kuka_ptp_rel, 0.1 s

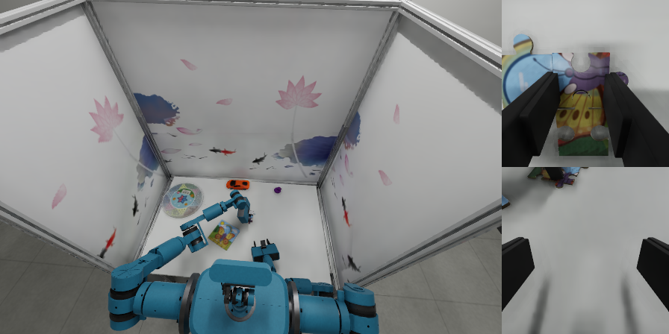R joints 115 -88 2 110 -24 -94 -109, 374 -73 59, 76 19 -63, 25 -97 1, 72. L joints -134 -105 148 -58 -38 81 36, 547 17 20, 1 -27 -96, -100 3 -2, 31. Camera -83 -29 1294, 65 4 -76, 8 -100 1

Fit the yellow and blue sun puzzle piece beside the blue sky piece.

L: PTP_REL {A1 -0.41, A2 -0.05, A3 -0.02, A4 -0.20, A5 -0.26, A6 0.54, A7 -0.22}
L: GRIP(59.6)
